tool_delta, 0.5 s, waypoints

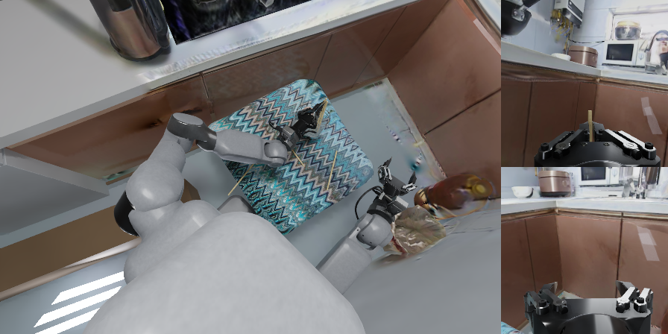R 540 874 247, 57 27 77, 80 0 -59, 88. L 294 926 521, 69 -2 73, 72 -13 -68, 5. Camera 1148, 0 96 26, 100 0 0

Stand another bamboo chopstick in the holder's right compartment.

L474499498500500500495
